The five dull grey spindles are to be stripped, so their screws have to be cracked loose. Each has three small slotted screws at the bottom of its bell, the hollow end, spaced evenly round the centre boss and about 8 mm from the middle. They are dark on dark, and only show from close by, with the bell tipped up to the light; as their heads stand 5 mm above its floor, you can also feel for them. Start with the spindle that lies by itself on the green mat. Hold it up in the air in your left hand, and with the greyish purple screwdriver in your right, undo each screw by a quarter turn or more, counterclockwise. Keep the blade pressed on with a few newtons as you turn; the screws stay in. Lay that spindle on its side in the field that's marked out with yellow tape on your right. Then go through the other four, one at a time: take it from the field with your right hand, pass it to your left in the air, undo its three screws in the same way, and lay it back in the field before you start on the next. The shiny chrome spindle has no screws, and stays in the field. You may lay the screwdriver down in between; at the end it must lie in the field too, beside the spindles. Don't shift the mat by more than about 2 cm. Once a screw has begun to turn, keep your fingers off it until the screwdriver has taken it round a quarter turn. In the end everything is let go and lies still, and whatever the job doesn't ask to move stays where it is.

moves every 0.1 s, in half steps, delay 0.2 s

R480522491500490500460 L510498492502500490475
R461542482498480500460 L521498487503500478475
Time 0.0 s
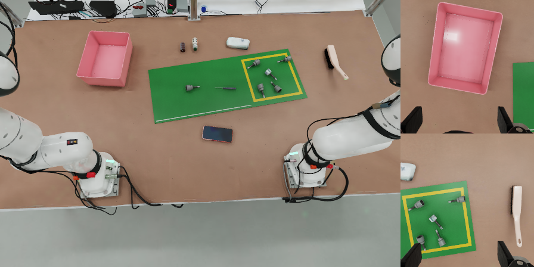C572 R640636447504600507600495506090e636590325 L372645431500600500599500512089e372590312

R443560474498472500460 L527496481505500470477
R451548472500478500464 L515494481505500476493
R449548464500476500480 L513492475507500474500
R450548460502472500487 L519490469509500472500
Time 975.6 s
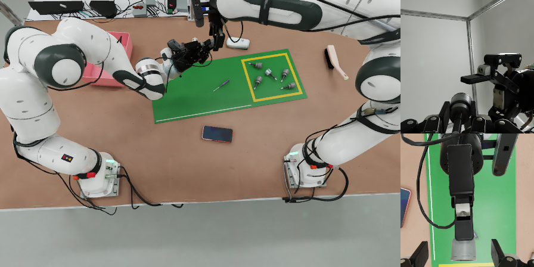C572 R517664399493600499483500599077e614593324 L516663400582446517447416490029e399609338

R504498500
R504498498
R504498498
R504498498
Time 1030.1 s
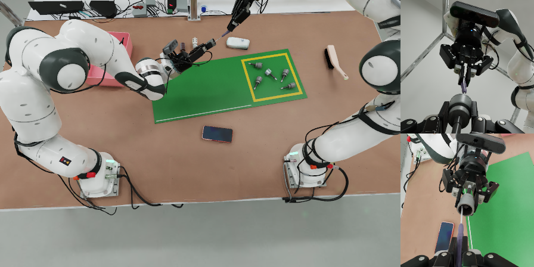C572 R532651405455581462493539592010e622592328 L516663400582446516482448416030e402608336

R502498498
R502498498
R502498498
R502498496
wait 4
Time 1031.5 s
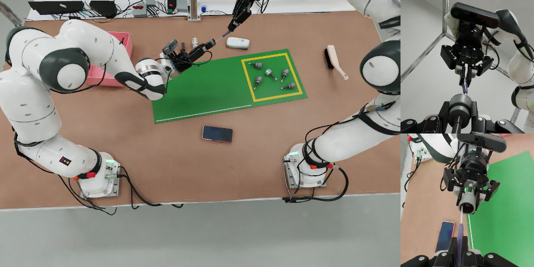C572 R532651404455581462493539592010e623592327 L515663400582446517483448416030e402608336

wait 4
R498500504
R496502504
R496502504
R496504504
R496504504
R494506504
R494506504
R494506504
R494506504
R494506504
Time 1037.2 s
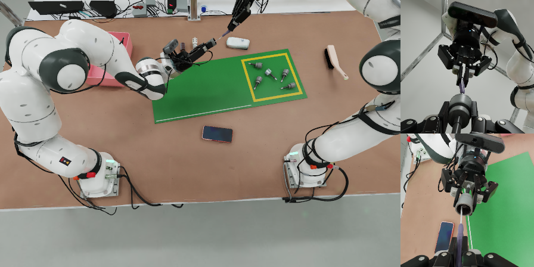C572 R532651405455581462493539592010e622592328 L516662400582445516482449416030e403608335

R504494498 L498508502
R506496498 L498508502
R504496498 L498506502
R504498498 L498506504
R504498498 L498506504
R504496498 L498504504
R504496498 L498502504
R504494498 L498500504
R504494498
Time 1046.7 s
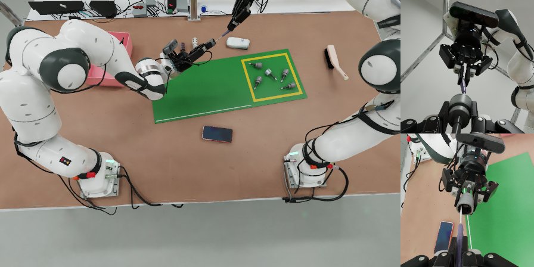C572 R532651405455581462493539592010e622592328 L515663400582446517483448416030e402608336

R504496496
R504496496
R504496496
R504496496
R504496496
R504496496
R504496496
R504496496
R504498496
R504500496
R504502496
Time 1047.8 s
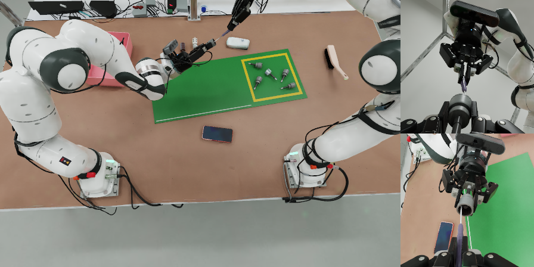C572 R532650405455581463493539592010e622592328 L516663400582446516482448416030e403608336

R504504496
R504504496
R502504496
R502502496
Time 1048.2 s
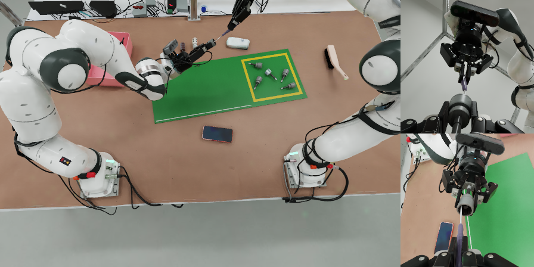C572 R532650405454581463493539592010e622592328 L516663400582446516482448416030e403608336

hold
hold
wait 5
R500502500
R498502500
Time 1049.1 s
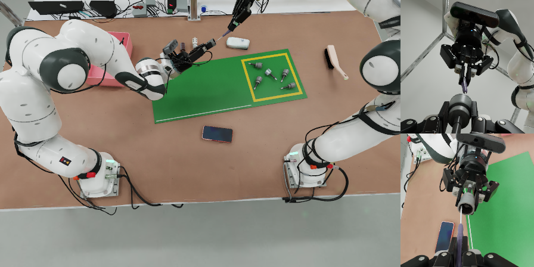C572 R532651405455581462493539592010e622592327 L516663400582446516482448416030e403608336

R498504500
R498504502
R496504502
R496504502
R496506502
R494506502
R494506504
R494506504
R494504504
R494504504
R494504506
R494504506
R494504506
R494504506
R496502504
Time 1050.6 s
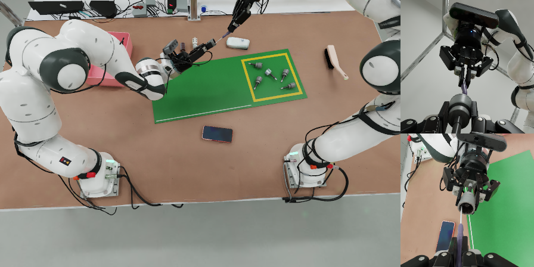C572 R532651404455581462493540592010e622592327 L516663400582446516482448416030e403608336

R498502504
hold
hold
hold
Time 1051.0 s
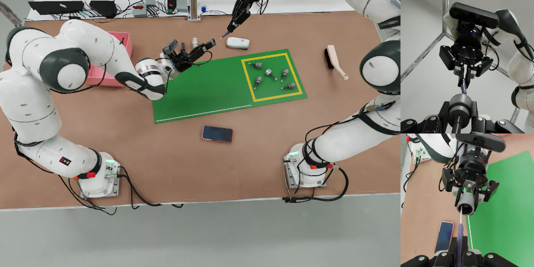C572 R532652405455581462494539592010e622592327 L516663400582446516482448416030e403608336

hold
R498502500
R496502500
R494504500
R494504500
R492504500
R492506500
R492506500
R492506500
R492506500
R492506500
R492506500
R492504498
R494502498
R494502498 L502496500
R494502498 L502496500
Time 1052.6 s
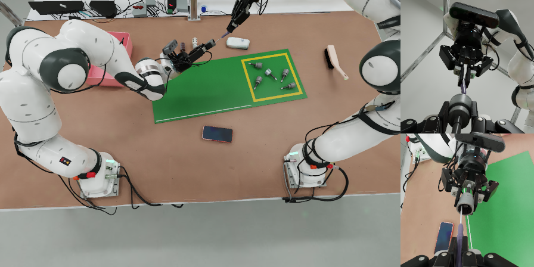C572 R531652405455581462494539592010e622592328 L515663400583446517483448416030e403608336

R494502498 L502496500
R504494500 L502496500
R516488503 L502496500
R522484505 L502496500
R528480505 L502496500
R524476505 L502496500
R522476503
R516478501
R512482501
R510486500 L498504500
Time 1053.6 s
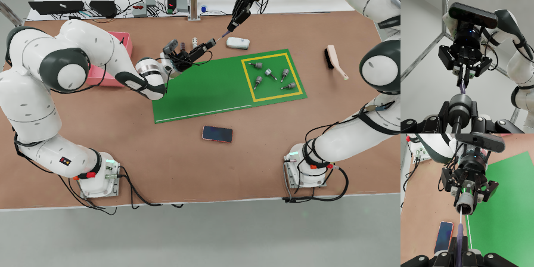C572 R532651405455581462493539592010e622592328 L516662400582446516482448416030e403608336

R506488498
R506488498 L498504500
R506490498500502500490 L498504500
R504490498
R504492498 L498504500
R504492498
R504494496
R504494496
R504494496
R504494496
R504494498
R504492498
R504492498
R504492498
R504492498
R504494498
R504494498
R504494498
R504494498
hold
R502504498
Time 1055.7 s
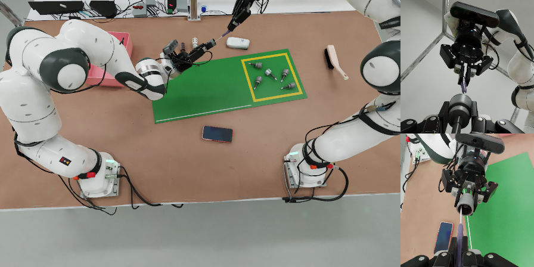C572 R532650405454581463494538592010e623592327 L516663400582446516482448416030e403608336

R502506500
R502506500
hold
hold
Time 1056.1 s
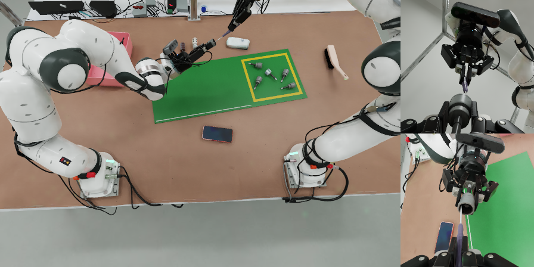C572 R532651404454581463494539592010e623592327 L516663400582446516482448416030e403608336

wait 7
R502496502
R506492502
R512488504
R516484503
R516484501
R514484499
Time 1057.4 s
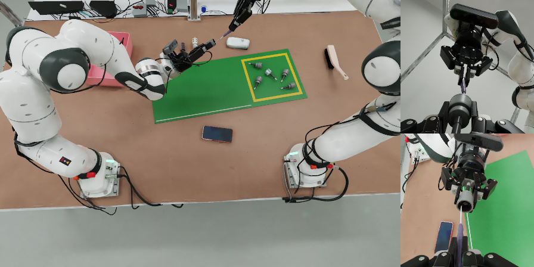C572 R534651405454581463495539592010e623592327 L515663400582446516483448416030e402608336

R508486500494500500491
R506490502488504498491
R502494506482510495491
R496500512478514493491
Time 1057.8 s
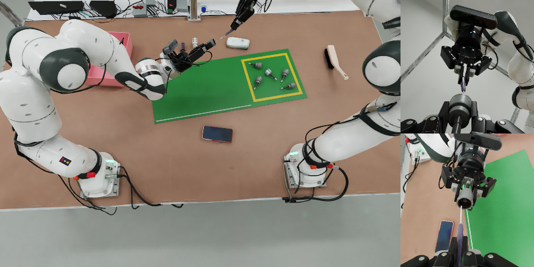C572 R535650405454581463496540592010e624592327 L515663400582446517483448416030e402608336

R487500513476514491491
R483500515474514491491
R481500513482510493491
R482500511488506496491
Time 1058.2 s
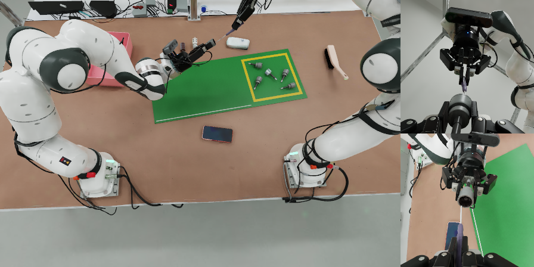C572 R535650405454578458504549587010e623593329 L515663400582446517483448416030e402608336

R486500503492502498491
R488498496
R490496492
R490496490
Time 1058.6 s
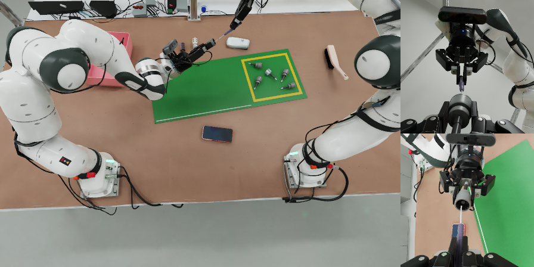C572 R534650406453577456506552585010e622594332 L515663400582446516483448416030e402608336

R490498490
R490500492
R490500492
R490502492
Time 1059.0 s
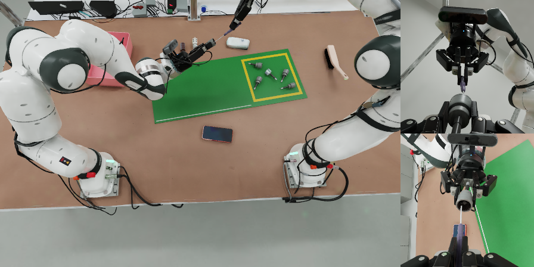C572 R534650406453577456506552585010e622594332 L515663400582446516483448416030e402608336

R490502494
R490504494
R492504494
R492504494
R492504494
R492504494
R492504494
R494504496
hold
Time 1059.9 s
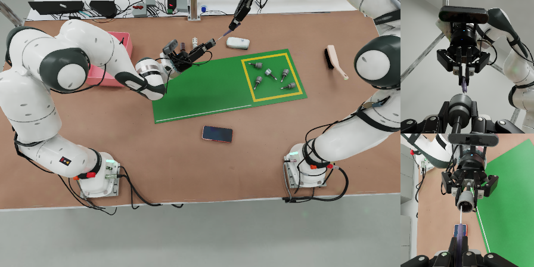C572 R533650405454577455506553585010e622594332 L515663400582446516483448416030e402608336

hold
hold
R502498502
R502498502
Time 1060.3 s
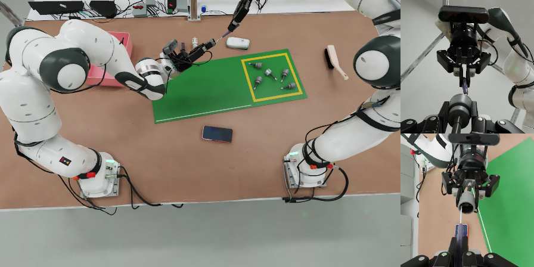C572 R532651404454576455507554584010e621594332 L515663400582446516483448416030e402608336

R502498502
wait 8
R498498502
R498500502
R496502502
R496504502
R496506502
R496506502
R496508504
R496508504
R496508504
R496508504
R496508504
R496506504
R498504504
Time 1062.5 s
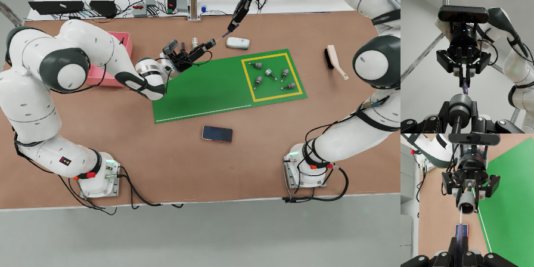C572 R532651404454576455506554584010e621594332 L515663400582446516483448416030e402608336

R498502504
R498502504
R498502504
R498502504
hold
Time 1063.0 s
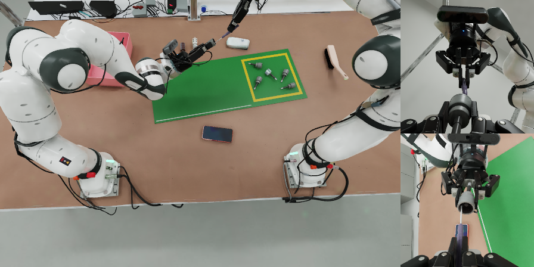C572 R532652404454576454507554584010e621595332 L515663400582446516483448416030e402608336

hold
hold
hold
hold
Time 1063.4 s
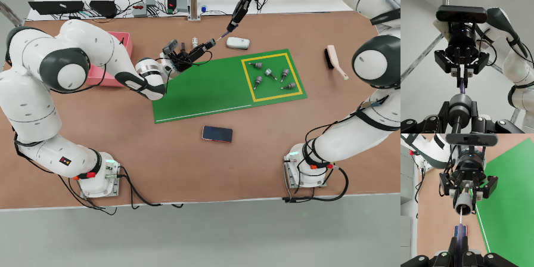C572 R531652405454576455507554584010e621595333 L515663400582446516482448416030e403608336

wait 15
R498500498
R496502496
R496502496
R494502496
R494502496
R494502496
R494502496
R494502496
R494502496
R494502496
R494502496
R494502498
R494502498
R494502498
R494502498506496500491 L502500500488506498490
R494502496514492503491 L502502500478514495490
R494502496518488503491 L502502500468520495490
R494500496522488503491 L502500500464522493490
R494500496524488503491 L504500500464524493490
R494500494524488505491 L504500500462524492490
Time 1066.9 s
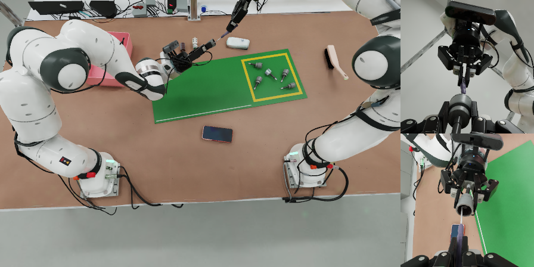C572 R531652405455578456502550587010e621594332 L515663400582446517476440423030e403608336

R494500494524488505491 L504500500462524492490
R496502494524488505491 L504500498462524492490
R496502494524488505491 L506502498462524492490
R496502494524488505491 L506502498462526492490
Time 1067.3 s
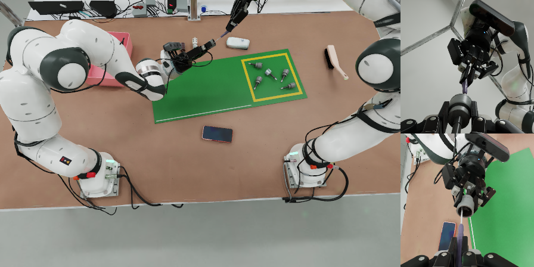C572 R531652405456581461495541591010e621593329 L515663400582445517465429439030e402609337

R496504494526488505491 L506502498462526492490
R496502494526488505491 L506502498462526494490
R498502494526490503491 L506502498462526494490
R498502494524490503491 L508500498462526494490
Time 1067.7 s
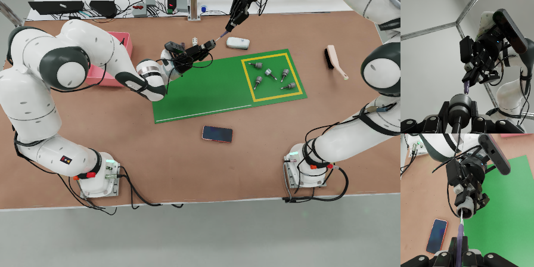C572 R530651405456584467488531594010e622592326 L516664400582445518456421458030e402609337

R500502494524488503491 L508502498462526494490
R500504494524488505491 L508502498462526494490
R500504496524488505491 L508502498464526494490
R500504494524488505491 L508502498464526494490
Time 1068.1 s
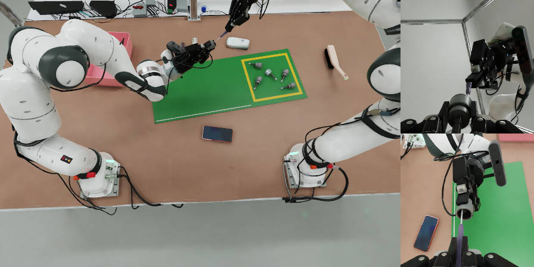C572 R530651404457586473481520596010e623590322 L516664399581445518448417480030e401609338

R500504494524488503491 L508502498462526494490
R500502494524488503491 L508500498462526494490
R500502494524488503491 L508500498462526494490
R500502494524488505491 L508500496462526494490
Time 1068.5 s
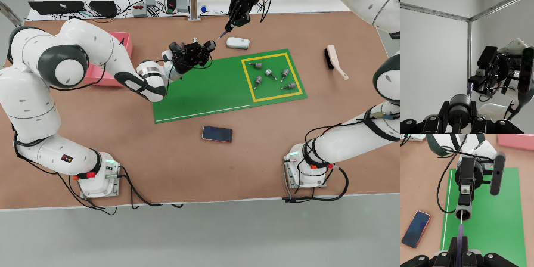C572 R530651404456587479474510596010e625589318 L516664399581444518443418502030e400610339

R500502494526488505491 L508500496462526494490
R500502494526488505491 L508500496462526494490
R500502494518492503491 L508500496474520497490
R500502494512496501491 L508498496486512499490
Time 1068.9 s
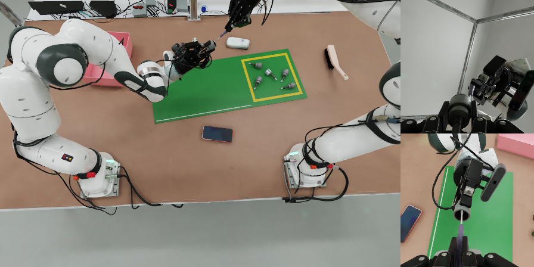C572 R530651404455588486467499594010e626588314 L516664399581444519441423524030e400610340

R500504494508498500491 L508498496492506502490
R500504496 L506500498496504502490
R500504498 L506498500
R500504498 L506498500
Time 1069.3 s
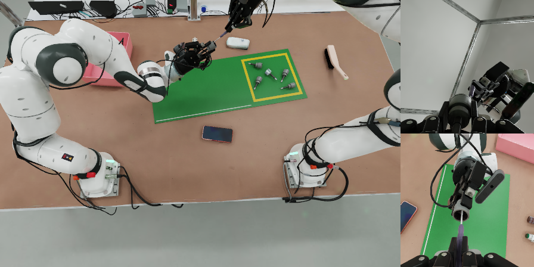C572 R530650404455588489465494593010e627587312 L516664399581444518442426533030e399610340

L506498500
L506498500
L506496500
L506496498
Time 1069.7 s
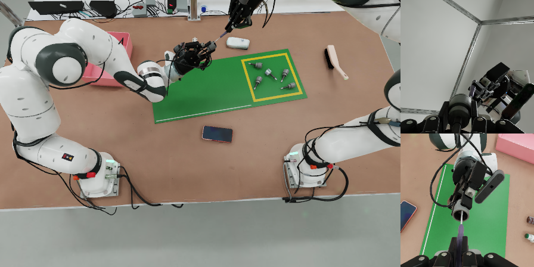C572 R530651404455588489464493593010e627587311 L516665399581445518442426534030e399610340

R504500498 L504496500
R508496500 L504496500
R516492501 L504496500
R522488503 L504498500
R530484505 L504498500
R534482505
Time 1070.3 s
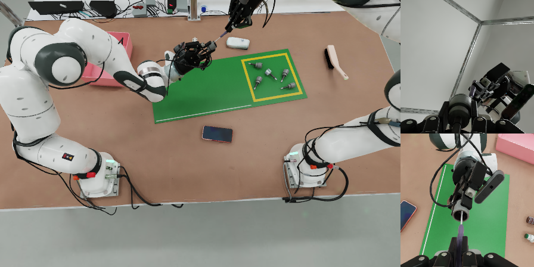C572 R530650404455588489464493593010e627587311 L516664399581445518442426534030e399610340

R536482506
R538480508 L496504498
R536482507 L494506500
R536484507 L492506500
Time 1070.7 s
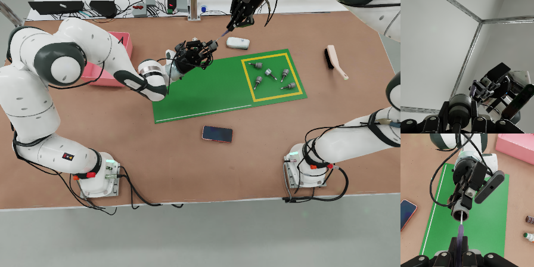C572 R531649404455588489464493593010e628587310 L518663398582445517443426535030e399610340

R534486507 L492504500
R534490507 L492504500
R532492509 L490502502
R530492511 L490500502
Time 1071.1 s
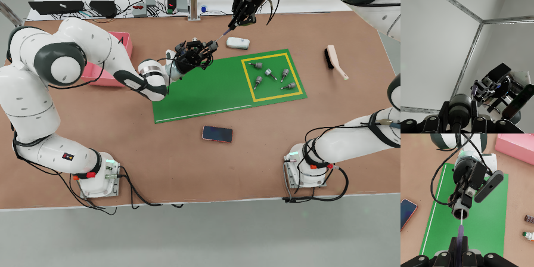C572 R533648404454588490464492593010e628587310 L518664399582445517443426535030e399610340

R529492515486510497491 L490494504512492502490
R531492517474518495491 L490490504526482505490
R525492523462526494491 L490488504538476508490
R513492531456530494491 L492484502546472510490
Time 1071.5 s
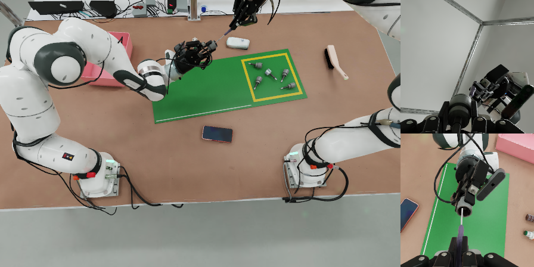C572 R534648403455589488465495593010e628587310 L517664400582446518443425533030e398610340

R505498534452532496491 L494482498558464512490
R502500536452532496491 L498480492570456513490
R501504534452532494491 L502480488577452515490
R499504530452532494491 L505480486581450515490
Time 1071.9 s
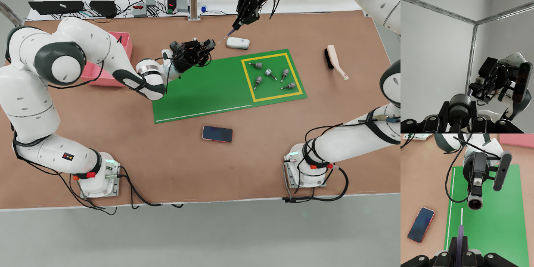C572 R536648403456586476477515596010e627588316 L515665402582446519445417506030e398610340

R499498528464524496491 L502480490560462511490
R503494526478516497491 L502478492536478506490
R505490522488510499491 L500476496518488501490
R507488518494508500491 L500476496510492498490
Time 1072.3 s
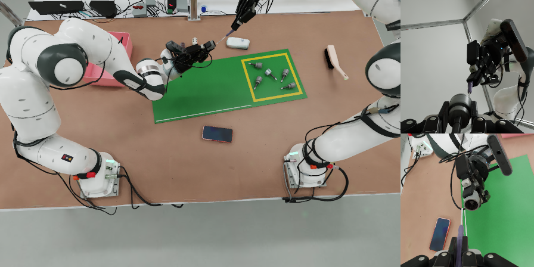C572 R535650405454581464490536593010e624591325 L516666400583447517454418466030e400610339

R507486514496506500491 L500478496508494498490
R509488514496506500491 L500478494506494498490
R509490514496506500491 L500482496504494498490
R505496512 L500488496
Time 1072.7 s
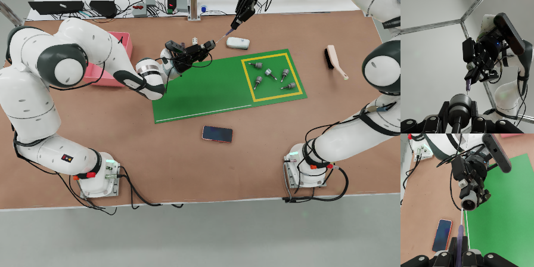C572 R535649406454581463491537593010e623592327 L515665400583446517455419462030e400610339

R502502508 L498494496
R498504504 L496500498
R496504500 L494504500
L496504502
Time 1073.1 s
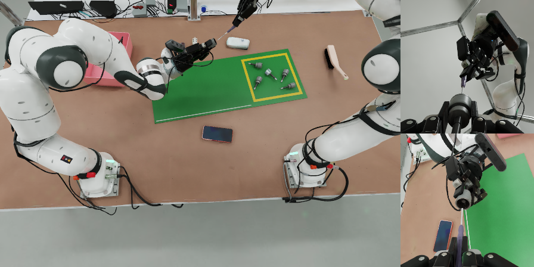C572 R537648408453580463493538592010e624592327 L516662400582445517455420460030e401609337

R498498496
R498498496
R498498496
hold
